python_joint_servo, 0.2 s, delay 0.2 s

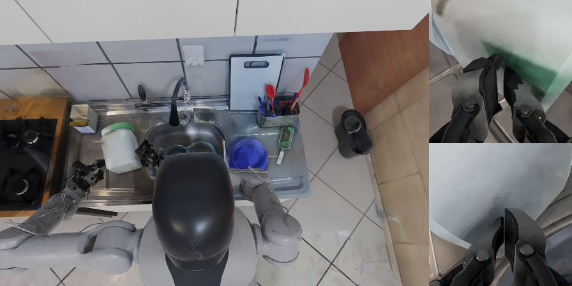R joints -38 -90 6 -76 -30 14 11, 378 292 102, 39 86 -32, 84 -47 -25, 0. L joints 113 0 -59 -86 35 -15 58, 343 443 109, 81 -55 -23, -57 -82 -8, 0. Camera 43 -48 1237, 31 -1 -95, -4 -100 0
right.servo_j([-0.661, -1.566, 0.106, -1.328, -0.527, 0.241, 0.193])
right.gripper.move(0.000)
left.servo_j([1.966, -0.003, -1.031, -1.506, 0.604, -0.265, 1.013])
left.gripper.move(0.000)

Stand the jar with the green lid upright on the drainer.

right.servo_j([-0.662, -1.557, 0.106, -1.341, -0.529, 0.237, 0.190])
left.servo_j([1.973, 0.017, -1.024, -1.507, 0.601, -0.275, 1.023])
